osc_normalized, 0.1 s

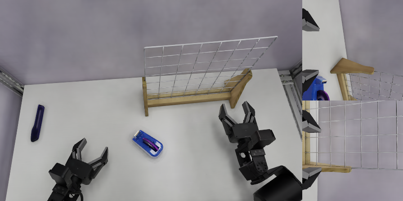R 380 -273 139, 100 0 -9, 0 -100 0, 70. L 309 205 95, 84 -46 -30, -46 -89 6, 77. Camera 161 35 816, 37 -4 -93, -12 -99 0

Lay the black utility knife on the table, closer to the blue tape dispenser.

[0.000, 0.000, 0.000, 0.000, 0.000, 0.000, -0.32, 0.023, 0.080, -0.008, 0.024, 0.019, 0.031, -0.34]
